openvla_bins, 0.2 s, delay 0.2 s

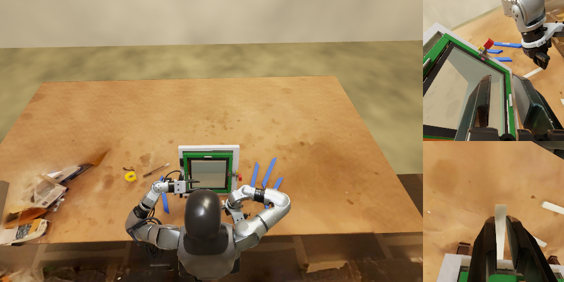R 83 355 927, -10 67 74, -92 21 -32, 11. L -61 200 836, 94 5 33, 2 98 -21, 25. Camera 1034, 0 -55 -84

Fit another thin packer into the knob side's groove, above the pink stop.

113 112 108 117 103 155 0 135 138 128 158 134 162 72
